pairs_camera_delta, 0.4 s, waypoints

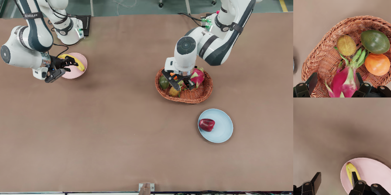R -429 -177 1031, 39 -1 92, -82 45 35, 59. L 202 -82 970, 17 31 94, -57 -74 35, 72. Camera 1045, -2 -35 -94

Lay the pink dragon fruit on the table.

R: position x=-1 y=+0 z=+0 rotation rx=+0.2 ry=-0.2 rz=-0.6 grip=-1 | L: position x=+4 y=-34 z=+14 rotation rx=+3.8 ry=+3.1 rz=+8.8 grip=-1
